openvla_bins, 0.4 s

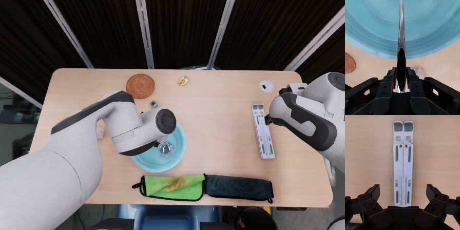R 444 32 803, 0 37 93, 100 -3 1, 80. L -169 56 796, -47 12 88, -40 86 -33, 17. Camera 906, 0 -36 -93

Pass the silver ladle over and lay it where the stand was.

92 111 98 122 141 181 143 119 115 76 121 152 96 1
